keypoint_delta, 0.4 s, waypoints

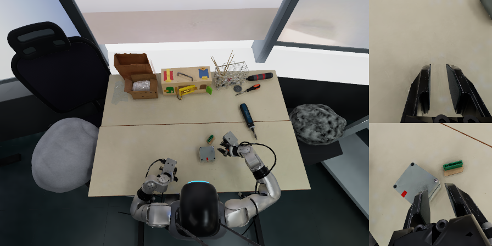R 178 923 280, -58 72 39, 56 1 83, 25. L -64 986 188, 26 77 58, 93 -3 -37, 20. Camera 1040, -1 91 41, 100 1 0

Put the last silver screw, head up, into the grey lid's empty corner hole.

R500500500498500496503500504 L488506474433517512419515473
